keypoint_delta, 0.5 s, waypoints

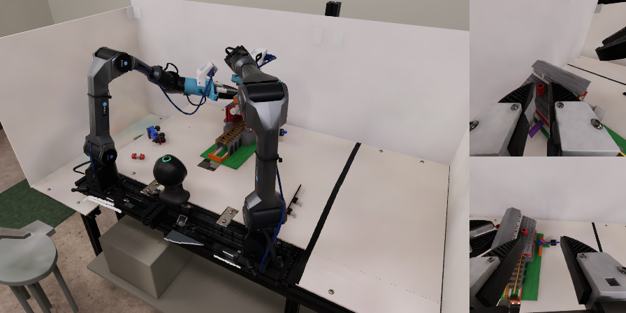R 101 464 1057, 37 67 65, 90 -7 -43, 69. L -1 520 1173, 95 24 20, 21 -1 -98, 22. Camera 840, 0 57 82, 100 0 0

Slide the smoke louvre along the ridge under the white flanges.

R500500500495500502504499499 L506503502497504511497503502
